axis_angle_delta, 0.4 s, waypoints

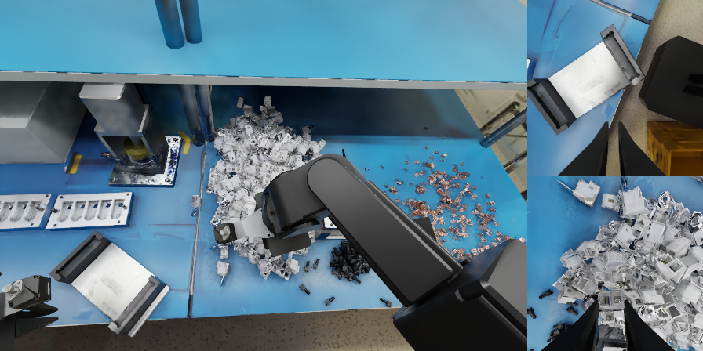R 571 -130 103, 9 5 -99, 97 22 10, 24. L 452 205 133, 11 -32 -94, -94 -34 0, 9. Camera 432 -68 553, 50 -10 -86, -7 -99 8

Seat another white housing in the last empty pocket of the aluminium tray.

right position: 0.2 -0.2 0.9; rotation: 0.73 -0.63 0.25 0.8; gripper: 1.2
left position: 0.0 0.0 0.0; rotation: 0.65 0.00 0.76 0.1; gripper: 0.9
